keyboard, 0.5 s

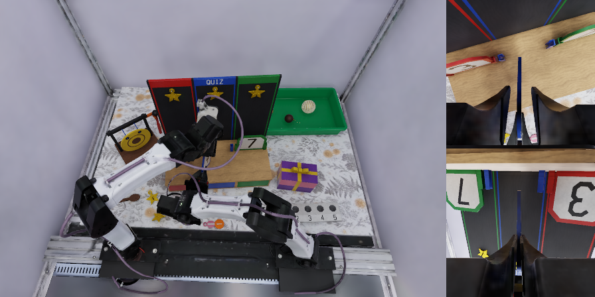R -63 843 406, 21 45 87, -98 3 22, 5. L -49 777 471, 17 70 69, 98 -3 -21, 30. Camera 999, 0 86 51, 100 -1 0

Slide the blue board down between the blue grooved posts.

R> x5 L> f2 x3
